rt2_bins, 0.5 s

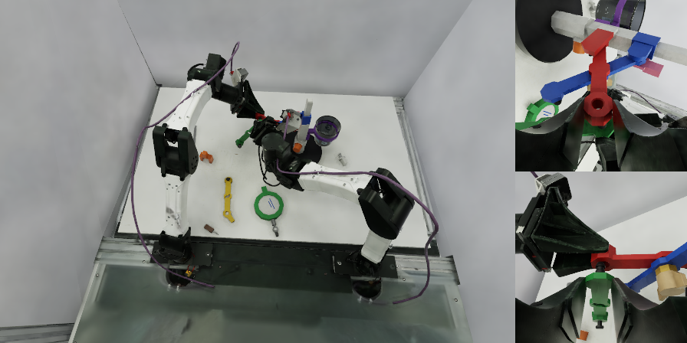R 387 61 236, 98 16 -8, 9 -83 -55, 28. L 441 74 229, 9 -87 -48, 2 -48 87, 29. Camera -159 42 930, 47 3 -88, 6 -100 0

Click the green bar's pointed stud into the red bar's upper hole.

0 128 128 128 128 128 129 255 128 128 128 128 128 128 255
